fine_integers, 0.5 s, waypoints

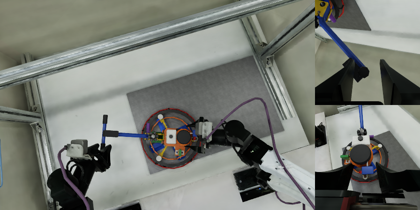R 237 -54 131, 34 87 -36, 92 -38 -3, 71. L 286 255 195, 77 -42 -48, 32 90 -28, 46. Camera 233 70 956, 18 -5 -98, -28 -96 0
23655,-5387,13106,-18121,-11845,-12073,7117,28571,25510,19504,1850,21039,-5064,4615

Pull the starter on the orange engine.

22529,-8740,17945,-17542,-12343,-12318,7119,28649,25179,19671,1821,20988,-5189,4598
